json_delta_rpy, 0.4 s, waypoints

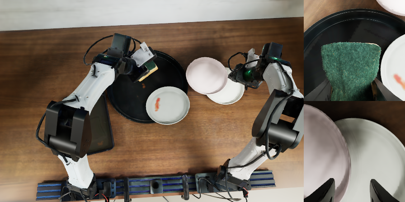R 406 -352 81, 35 23 -91, -23 -92 -32, 38. L 436 23 141, 33 -52 -79, -85 -52 -1, 42. Camera -4 13 929, 36 -2 -93, -5 -100 0

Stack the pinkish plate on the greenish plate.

{"right": {"position": {"x": 10.0, "y": 14.0, "z": -34.8}, "rotation": {"roll": 2.2, "pitch": 1.6, "yaw": 0.2}, "grip": 0.41}, "left": {"position": {"x": 0.0, "y": -0.1, "z": 0.0}, "grip": 0.00}}
